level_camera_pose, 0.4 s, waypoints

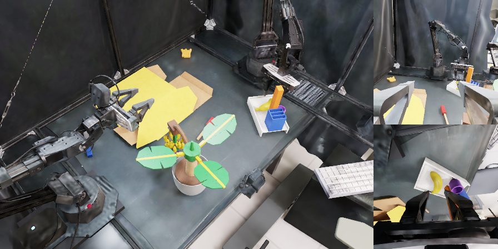R 328 833 814, -16 97 -15, 61 -2 -80, 40. L -131 613 606, 68 -1 73, 73 -10 -68, 63. Camera 918, 0 78 63, 100 0 0
R582708454484597485561498420040 L467653402568499573573490432063

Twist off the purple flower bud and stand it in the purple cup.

R591685449493586449548458423050
